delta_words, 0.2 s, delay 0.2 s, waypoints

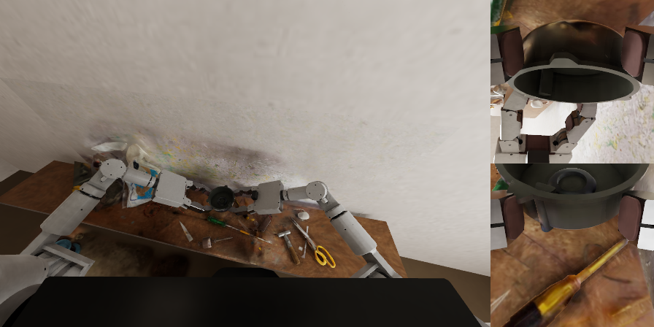R -67 777 446, -83 52 19, 22 1 97, 83. L -194 771 448, 70 70 9, -13 0 99, 83. Base. Camera 849, 0 73 69, 100 0 0

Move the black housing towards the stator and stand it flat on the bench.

R left 48 down 3 away 9 ccw 3 close 1 L left 48 down 4 away 10 ccw 3 close 2 B500500501
